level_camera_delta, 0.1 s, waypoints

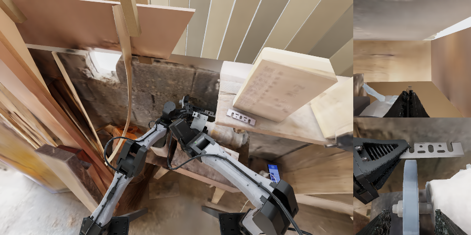R 113 600 304, 34 56 75, 92 -3 -40, 38. L 144 643 420, 98 -6 18, -6 -100 0, 4. Camera 785, 1 87 50, 100 -1 0

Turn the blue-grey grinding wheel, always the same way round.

R497503518496500499501 L500504502498500501496
